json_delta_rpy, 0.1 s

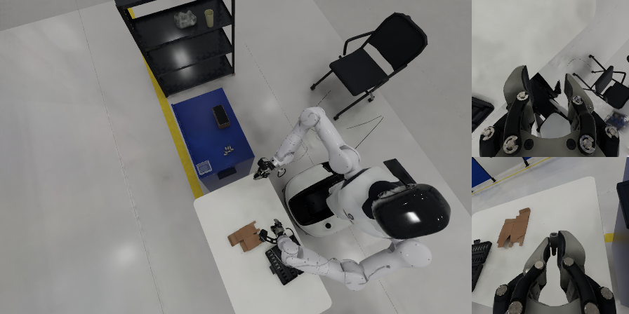R 390 -424 205, 95 15 -26, 4 -93 -37, 10. L 425 -121 189, -18 -60 -78, -40 -67 62, 42. Camera 641 -246 1531, -15 -27 -95, -88 48 0

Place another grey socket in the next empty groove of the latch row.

{"right": {"position": {"x": -1.6, "y": 11.2, "z": -1.6}, "rotation": {"roll": 1.9, "pitch": -3.1, "yaw": -0.8}, "grip": 0.00}, "left": {"position": {"x": -5.3, "y": -12.9, "z": 4.4}, "rotation": {"roll": -1.7, "pitch": 1.9, "yaw": 2.7}, "grip": 0.38}}
